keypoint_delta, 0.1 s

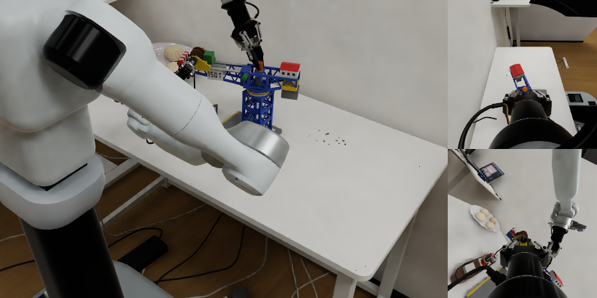R -90 672 1259, 29 3 96, 62 -76 -17, 22. L 97 682 1259, 39 87 -31, -62 0 -78, 18. Camera 919, 0 61 79, 100 0 0

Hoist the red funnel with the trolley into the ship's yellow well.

R501500502503498498492501501 L500500500503500504497500497
